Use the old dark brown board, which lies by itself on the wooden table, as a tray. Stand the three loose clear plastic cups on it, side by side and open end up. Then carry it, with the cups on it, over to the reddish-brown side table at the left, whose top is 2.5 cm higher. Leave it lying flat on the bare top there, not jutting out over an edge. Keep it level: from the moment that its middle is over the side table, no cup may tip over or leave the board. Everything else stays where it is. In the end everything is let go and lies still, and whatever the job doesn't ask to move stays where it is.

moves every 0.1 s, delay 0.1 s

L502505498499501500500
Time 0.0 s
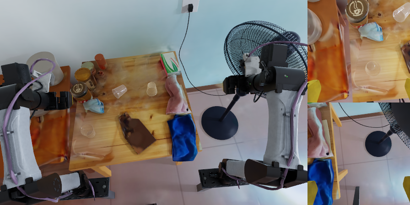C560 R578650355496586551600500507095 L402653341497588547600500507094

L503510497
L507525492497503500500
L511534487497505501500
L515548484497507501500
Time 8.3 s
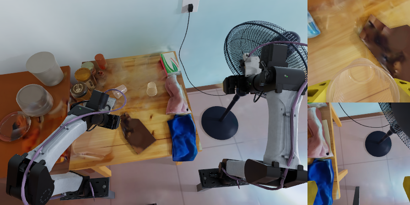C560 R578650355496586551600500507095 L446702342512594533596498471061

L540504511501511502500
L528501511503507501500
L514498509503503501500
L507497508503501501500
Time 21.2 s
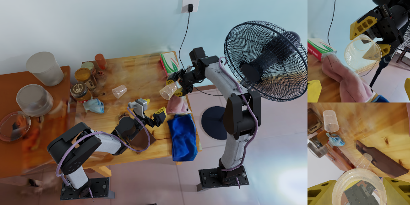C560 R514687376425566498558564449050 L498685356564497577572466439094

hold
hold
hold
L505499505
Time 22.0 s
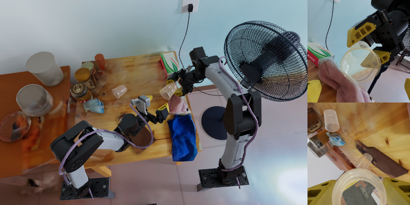C560 R514686376425566498558564450050 L503682360564494577571466439094

L524508525497502503500
L515512518496502504500
L509512513497501504500
L502510508497501503500
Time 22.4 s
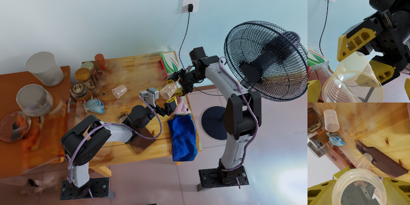C560 R514686376425566498558564450050 L511681368565494576570465438094

L499509505498501503500
L498508504498501502500
L498507503
L498506503498501502495
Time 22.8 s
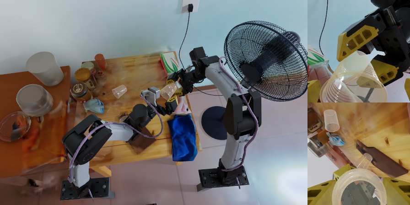C560 R514686376425566498558564450050 L511682368565496576570465438094

L498505503499501502495
L498504502499501502492
L499503501499501501492
L500502500500501501492
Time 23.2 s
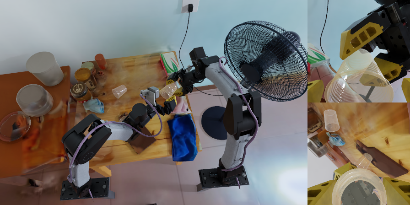C560 R514686376425566498558564450050 L511684369565498576570466438085

L500501499500500500492
L500500500500500500492
L500500500500499500492
L500500500500499500492
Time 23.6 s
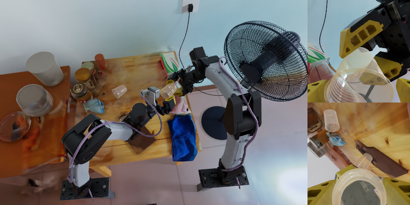C560 R514686376425566498558564450050 L511684369566498575570466438074

L500500500500500500492
L500500500500500500492
L500499500500500500492
L500499500501500500492
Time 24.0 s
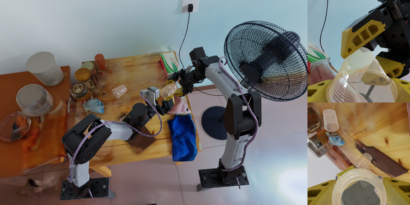C560 R514686376425567497558564450050 L511684369566499575571466438062

L501498499501500499492
L501498499501500499492
L500498500501500499495
L499498500501500499495
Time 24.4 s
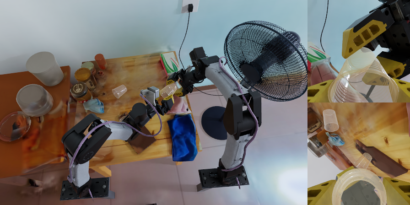C560 R514687376425567497558563450050 L511684369566499576571466438059

R500500501501500500540 L499498500501500500506
R500500501501500500540
R500500501501500500529
R500501500500500500507
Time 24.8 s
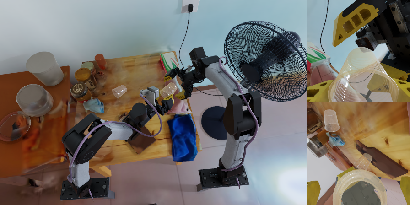C560 R514686376425567498558564450088 L511684369566498576571466438059

R505498501
R510495502
R526487502502499496500 L502502501499500503500
R539481500504498493500 L503504503498500505500
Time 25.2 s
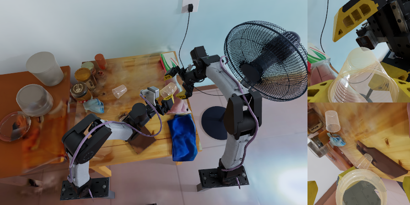C560 R515685377425567499558565451094 L511684369566498576571466438059

R549480488511494483500 L505510507496500513500
R554481474516491474500 L507515510495500519500
R554480462520488467500 L507521510492502528500
R555479459524487464500 L505526508490503533500
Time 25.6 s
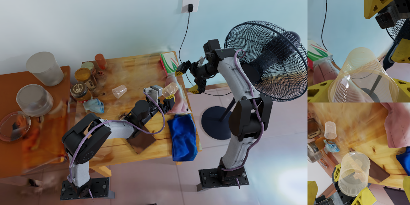C560 R528679378433574507566563459094 L512686371565504575573471438059

R556486458523488462500 L498529503488505538500
R556493461522488461500 L492528498487506539500
R556495466522489461500 L484528491486508540500
R555494470522489461500 L478527486485510541500
